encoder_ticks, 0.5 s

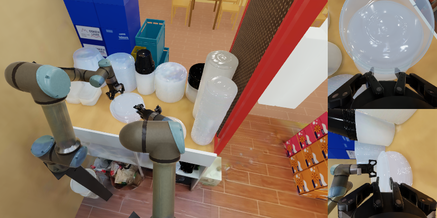R joints -53 -134 -110 34 134 -110, 514 154 120, 8 93 -36, -3 -35 -93, 35. L joints -64 -108 -112 -54 83 -58, 536 378 50, -1 -14 -99, -100 9 0, 70. Camera 84 -403 1011, 49 37 -79, 62 -78 2
1450,526,799,2439,3574,797,35,1319,817,773,1437,2989,1385,70

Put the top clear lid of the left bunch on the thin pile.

1443,499,819,2531,3600,855,17,1319,817,773,1437,2989,1385,70
